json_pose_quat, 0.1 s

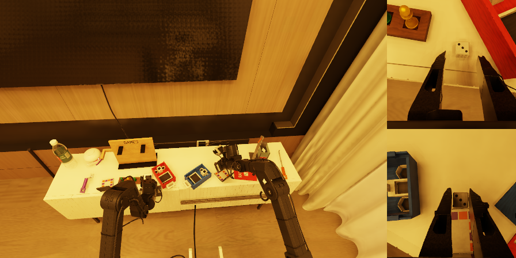R 555 -125 70, 59 32 -74, 49 -87 1, 15. L 449 246 31, 78 8 -62, 10 -99 0, 30. Camera -51 62 965, 70 -5 -71, -6 -100 1
{"right": {"position": [0.555, -0.125, 0.070], "rotation": [0.086, -0.901, -0.240, -0.351], "gripper": 0.015}, "left": {"position": [0.449, 0.246, 0.031], "rotation": [0.024, -0.899, -0.046, -0.436], "gripper": 0.030}}

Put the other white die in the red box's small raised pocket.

{"right": {"position": [0.524, -0.057, 0.080], "rotation": [0.106, -0.896, -0.264, -0.342], "gripper": 0.000}, "left": {"position": [0.464, 0.246, 0.021], "rotation": [0.028, -0.898, -0.053, -0.436]}}
